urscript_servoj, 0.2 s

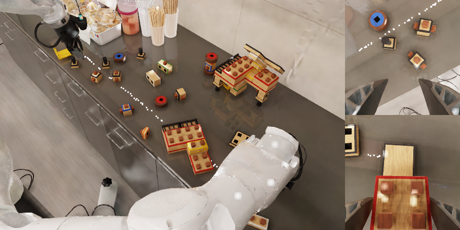R joints 29 -47 -61 -68 121 43 6, 574 -367 67, 35 4 -93, 16 -99 1, 63. L joints -66 -46 92 -94 -100 41 -25, 450 409 130, 26 1 -97, -46 -88 -13, 43. Camera 133 -458 807, 42 46 -78, 74 -67 0
servoj([0.5130, -0.8193, -1.0637, -1.1948, 2.1108, 0.7489, 0.0997]) # right
rq_move(43) # right
servoj([-1.1452, -0.8034, 1.6105, -1.6341, -1.7372, 0.7081, -0.4296]) # left
rq_move(111) # left

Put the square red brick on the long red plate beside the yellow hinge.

servoj([0.5607, -0.8106, -1.0780, -1.2773, 1.9593, 0.7208, 0.2348]) # right
rq_move(183) # right
rq_move(108) # left
